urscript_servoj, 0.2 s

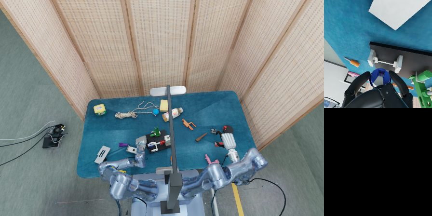R joints 20 -70 -21 -92 -78 105 3, 319 -365 194, 36 71 -60, 85 0 52, 48, tips -35 95 119, -52 130 136, -52 87 95, -55 85 65, -70 83 53. L joints -31 -109 -44 -114 7 83 80, 341 119 65, -8 -69 -72, 95 17 -27, 34, tips 21 99 116, 45 123 139, 38 76 82, 48 74 63, 62 70 51. Camera -181 36 1406, 54 -2 -84, -6 -100 -1
servoj([0.3438, -1.2203, -0.3599, -1.6050, -1.3622, 1.8335, 0.0450]) # right
rq_move(125) # right
set_thumb([-0.035, 0.095, 0.119]) # right
set_index([-0.052, 0.130, 0.136]) # right
set_middle([-0.052, 0.087, 0.095]) # right
set_ring([-0.055, 0.085, 0.065]) # right
set_little([-0.070, 0.083, 0.053]) # right
servoj([-0.5467, -1.9043, -0.7595, -1.9960, 0.1214, 1.4541, 1.4046]) # left
rq_move(166) # left
set_thumb([0.021, 0.099, 0.116]) # left
set_index([0.045, 0.123, 0.139]) # left
set_middle([0.038, 0.076, 0.082]) # left
set_ring([0.048, 0.074, 0.063]) # left
set_little([0.062, 0.070, 0.051]) # left

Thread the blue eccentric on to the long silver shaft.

rq_move(109) # right
set_thumb([-0.034, 0.095, 0.118]) # right
servoj([-0.5593, -1.9167, -0.7632, -1.9878, 0.1216, 1.4621, 1.4041]) # left
rq_move(255) # left
